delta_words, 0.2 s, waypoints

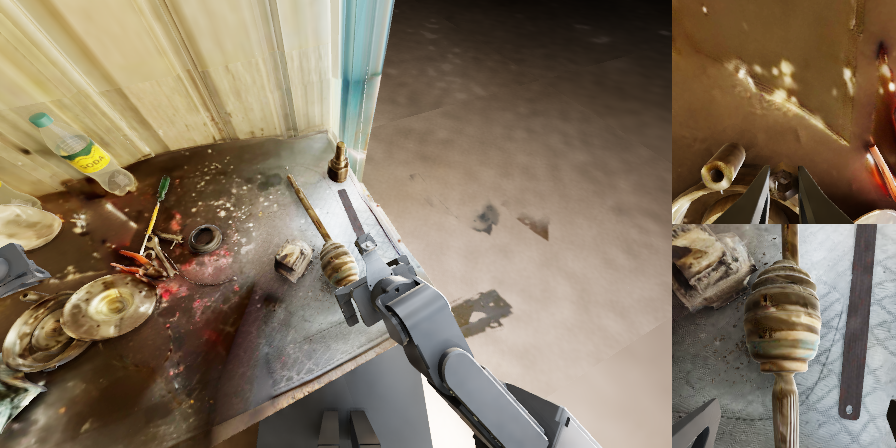R 59 446 127, -26 83 49, 88 0 47, 99. L -648 487 145, -19 96 19, 71 0 71, 16. Base. Camera 572, 0 87 50, 100 0 0

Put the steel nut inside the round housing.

R right 0 tipaway 0 open 1 L right 2 up 12 near 36 tipnear 1 cw 3 close 16 B500500501
